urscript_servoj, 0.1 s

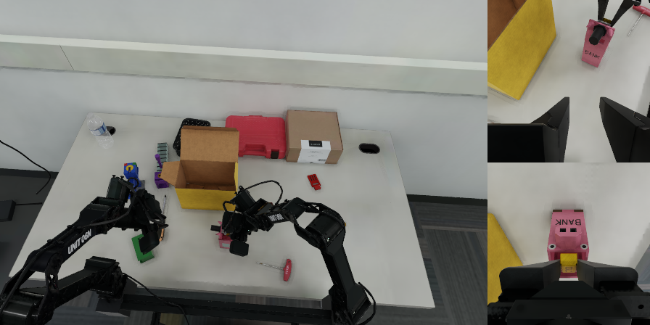R joints 49 125 59 0 -19 -36, 231 15 111, 0 49 -87, -100 2 1, 19. L joints -4 63 23 -28 33 53, 199 229 237, 29 -57 -77, -89 -45 0, 24. Camera -138 -41 1136, 55 3 -84, 9 -100 2
servoj([0.8598, 2.1793, 1.0229, -0.0065, -0.3259, -0.6293]) # right
rq_move(196) # right
servoj([-0.0625, 1.0947, 0.3974, -0.4955, 0.5725, 0.9295]) # left
rq_move(178) # left

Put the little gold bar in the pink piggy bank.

servoj([0.8630, 2.2024, 1.0364, 0.0060, -0.3258, -0.6259]) # right
rq_move(255) # right
rq_move(176) # left
